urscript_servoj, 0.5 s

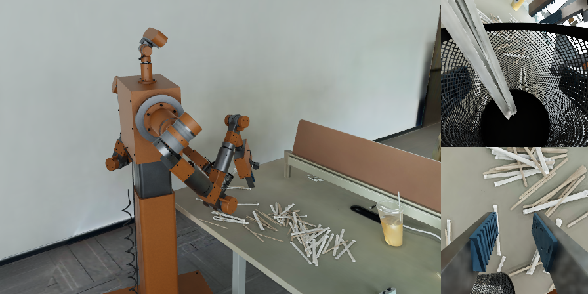R joints 130 -110 -114 -101 -13 129 51, 394 -71 145, 32 -3 -95, -48 -87 -14, 34. L joints -72 -77 140 -137 -10 51 -27, 311 56 113, 42 -81 -41, -51 -58 63, 88. Torso joints 140. Base. Camera -349 -1537 895, 36 87 -34, 92 -38 0
servoj([2.2668, -1.9189, -1.9871, -1.7712, -0.2210, 2.2517, 0.8976]) # right
rq_move(156) # right
servoj([-1.2553, -1.3411, 2.4424, -2.3966, -0.1800, 0.8972, -0.4765]) # left
rq_move(1) # left
set_torso([0.140])
set_base([0.000, 0.000, 0.0000])

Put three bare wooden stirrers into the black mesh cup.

servoj([2.2397, -1.8662, -1.6386, -1.6958, -0.3163, 2.3096, 1.1715]) # right
rq_move(158) # right
rq_move(40) # left
set_base([0.000, 0.000, 0.0001])
